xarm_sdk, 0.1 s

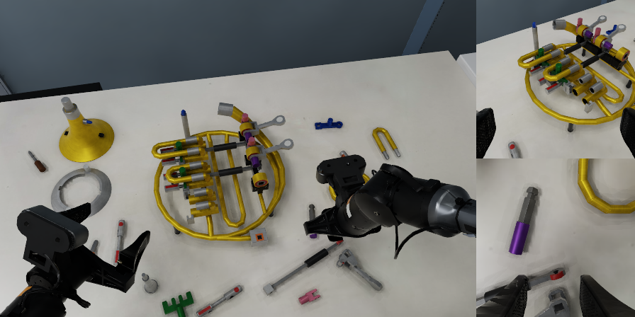R 246 -199 77, 21 -3 -98, 3 -100 4, 40. L 260 180 198, 74 -52 -42, -58 -82 0, 100. Camera -5 37 736, 54 -9 -83, -17 -99 0
right.set_servo_cartesian([246.5, -198.6, 76.6, 177.9, -11.9, 2.2])
right.set_gripper_position(337)
left.set_servo_cartesian([259.7, 180.1, 198.0, 180.0, -65.1, -35.2])
left.set_gripper_position(850)

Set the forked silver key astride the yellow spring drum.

right.set_servo_cartesian([207.6, -225.4, 85.7, 177.4, -8.5, 16.8])
right.set_gripper_position(344)
left.set_servo_cartesian([259.7, 180.1, 198.1, 180.1, -65.2, -35.3])
